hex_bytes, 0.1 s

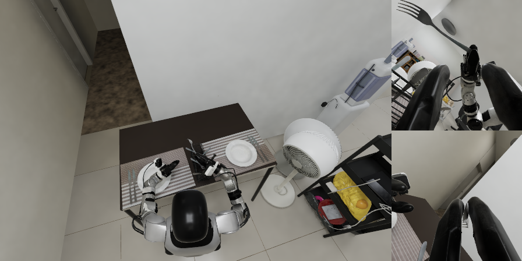R -15 768 438, -83 -28 49, 53 -67 52, 2. L -131 846 440, 78 -55 30, -19 -67 -72, 32. Camera 1061, -2 79 62, 100 3 0

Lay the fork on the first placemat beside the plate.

8067DD8117F28297BBFFF80680D81A7CA8217BB88A
